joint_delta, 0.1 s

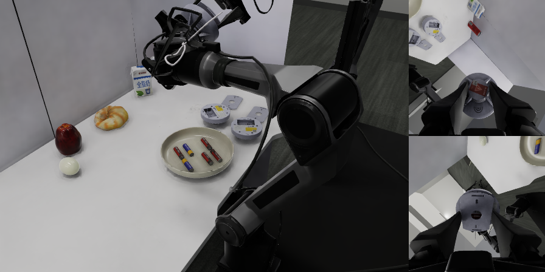R joints 35 86 -86 53 52 66, 251 39 405, 18 90 -41, -65 -21 -73, 60. L joints -8 62 -50 -84 53 -41, 260 93 377, 45 -87 -17, 68 22 70, 43. Camera -159 683 651, 43 -67 -60, -84 -54 -1

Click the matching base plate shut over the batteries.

R500504499499503503484 L503503498501507501477
